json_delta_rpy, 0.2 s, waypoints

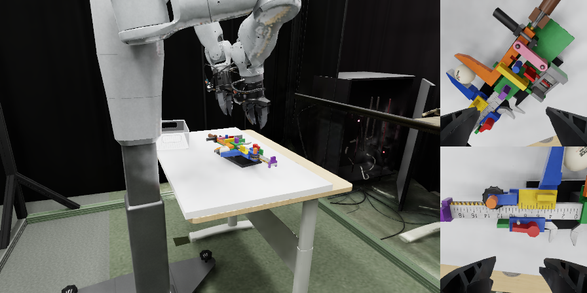R 405 6 176, 19 6 -98, -20 98 2, 44. L 364 193 183, 3 -36 -93, 67 69 -25, 60. Camera -75 -883 422, 33 89 -32, 94 -35 0

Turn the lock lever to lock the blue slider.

{"done": true}
